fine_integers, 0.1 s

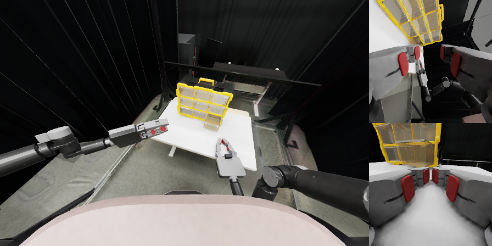R 495 -280 19, 100 -1 -7, -1 -100 -1, 17. L 459 99 228, 44 -90 -9, -24 -21 95, 61. Base. Camera 78 -1 681, 66 -1 -75, -1 -100 0
49452,-28027,1857,23011,-139,21383,1682,45920,9916,22761,16847,1220,5744,6050,0,0,0

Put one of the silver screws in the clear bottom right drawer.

49328,-27986,1568,23064,-92,21266,1673,45920,9931,22777,16845,1227,5744,6038,-8,2,2
